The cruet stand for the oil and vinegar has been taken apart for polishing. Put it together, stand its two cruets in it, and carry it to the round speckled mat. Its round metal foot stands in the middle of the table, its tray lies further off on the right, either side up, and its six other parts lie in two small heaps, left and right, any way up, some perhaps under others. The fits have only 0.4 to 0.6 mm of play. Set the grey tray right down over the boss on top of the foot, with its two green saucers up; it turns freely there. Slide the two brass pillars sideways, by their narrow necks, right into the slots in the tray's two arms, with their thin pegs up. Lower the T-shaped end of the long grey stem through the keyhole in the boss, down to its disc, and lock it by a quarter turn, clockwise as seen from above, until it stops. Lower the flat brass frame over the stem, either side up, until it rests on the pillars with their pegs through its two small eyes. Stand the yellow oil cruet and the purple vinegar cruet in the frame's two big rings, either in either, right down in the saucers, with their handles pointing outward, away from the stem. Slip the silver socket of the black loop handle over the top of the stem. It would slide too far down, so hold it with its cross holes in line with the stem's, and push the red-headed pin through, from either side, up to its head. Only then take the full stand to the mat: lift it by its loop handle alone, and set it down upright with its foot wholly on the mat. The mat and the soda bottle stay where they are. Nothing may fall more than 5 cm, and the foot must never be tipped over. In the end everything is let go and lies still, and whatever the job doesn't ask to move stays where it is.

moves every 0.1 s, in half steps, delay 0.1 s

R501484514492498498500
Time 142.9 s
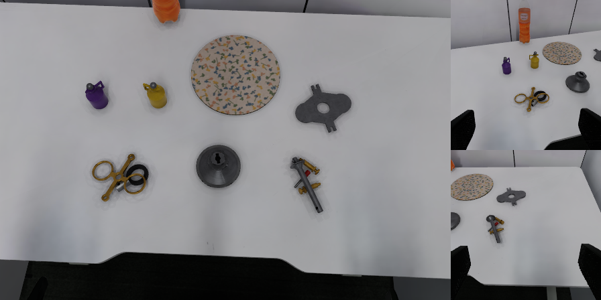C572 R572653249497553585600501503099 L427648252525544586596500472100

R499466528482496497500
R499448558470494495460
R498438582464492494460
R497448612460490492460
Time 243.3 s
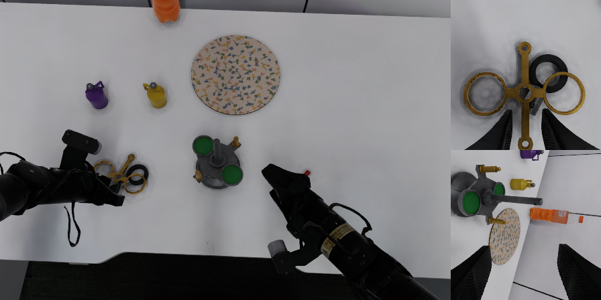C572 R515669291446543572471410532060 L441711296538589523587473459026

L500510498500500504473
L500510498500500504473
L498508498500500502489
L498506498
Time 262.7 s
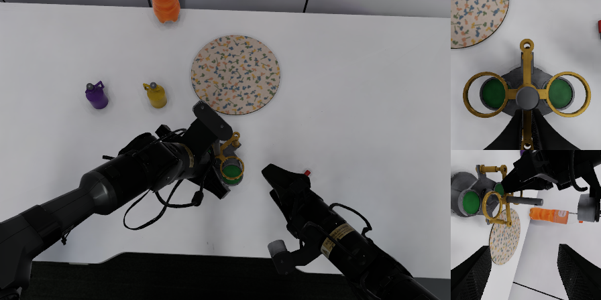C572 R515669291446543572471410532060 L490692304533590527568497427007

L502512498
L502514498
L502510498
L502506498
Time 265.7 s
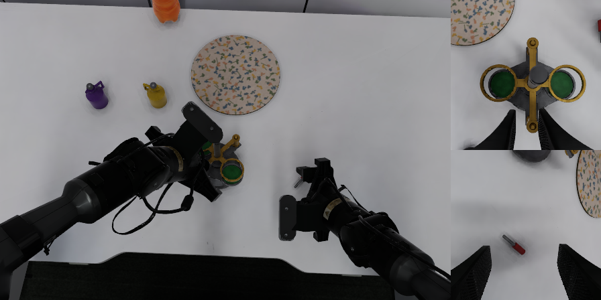C572 R534698297479586547497451587060 L485689304533589531570499428023

R480550465431538533500 L400510585539474480505
R464538466434536539500 L408502596543476474500
R449520474438532547500 L429488611547482466500
R437508481440532553500 L443478623546486462500
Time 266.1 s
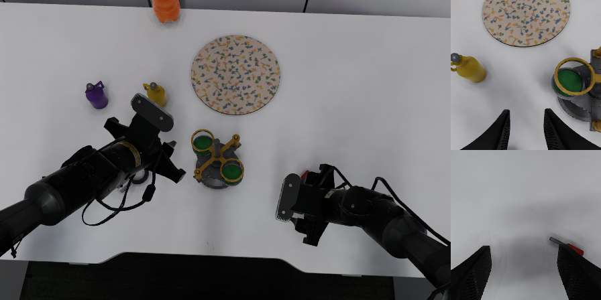C572 R533709291471594517525490596060 L468692317535577553580506440031

R426488497447530558500 L463482620538494462500
R420474510453530564500 L475486611530498465500
R423456531461530570500 L484488593523500473500
R426442549467532574500 L491486576519502477500
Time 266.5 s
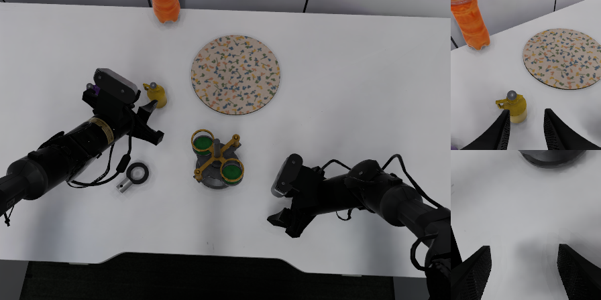C572 R523710290445583497540530587060 L460691337544557570584502445031

R439434565477530571500 L498490544511502485500
R449428572485528569500 L501494522506502492500
R465436566492524556500 L502496508
R476442557498518546500 L504496504
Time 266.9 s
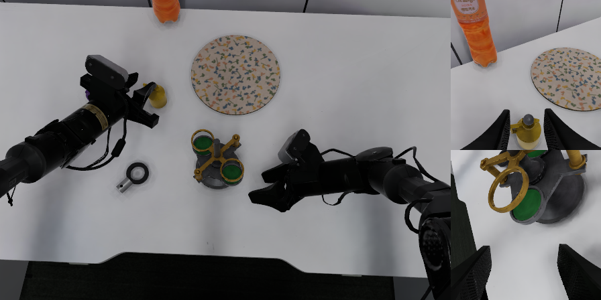C572 R514703300418557499539557572060 L459691344548549573583500445031

R488460537501510530500 L504496504
R493472520505504518500 L502496504
R496482510504500510500 L502498504
R496484508504498506500
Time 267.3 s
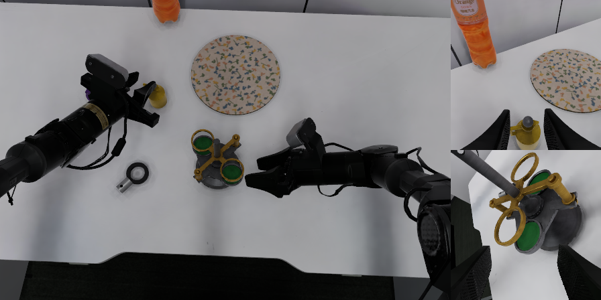C572 R512699305411546504536564567060 L459690344549548573583500444031

R496486508504498506500
R496486506504500506500
R498490504
R498492502
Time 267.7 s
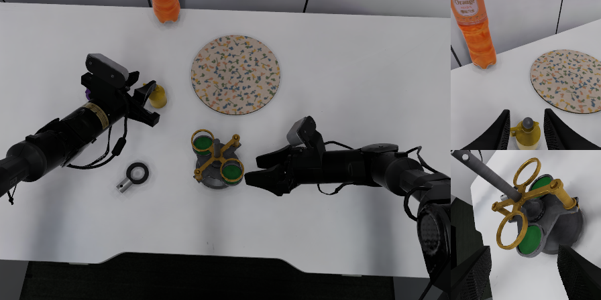C572 R512697305410544504535564568060 L459690344549548573583499445031

R500496502
hold
hold
hold
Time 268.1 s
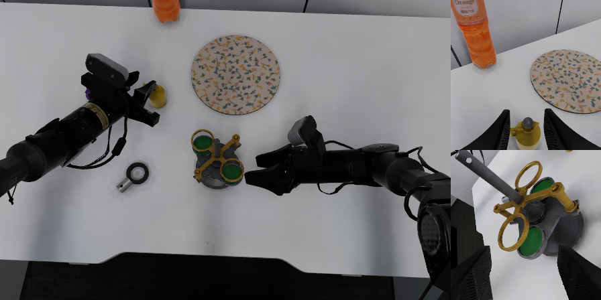C572 R512697305410543505534564569060 L459690344549548573583499445031

L504522506
L511544514
L511552516
L513548515498498502500
